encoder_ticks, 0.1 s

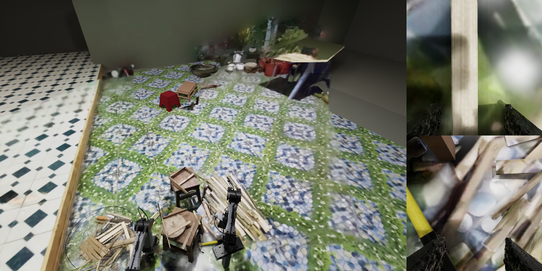R joints -31 131 33 15 -28 -74, 248 -371 147, 32 34 -89, 71 -71 -2, 49. L joints -25 165 54 29 -24 -72, 276 255 14, 27 31 -91, 75 -66 0, 52. Camera -474 53 1710, 74 -28 -61, -36 -93 0
1695,3538,2426,2213,1731,1203,49,1768,3926,2665,2374,1771,1231,52

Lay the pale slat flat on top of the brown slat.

1695,3538,2426,2213,1731,1203,49,1769,3935,2671,2375,1770,1232,11
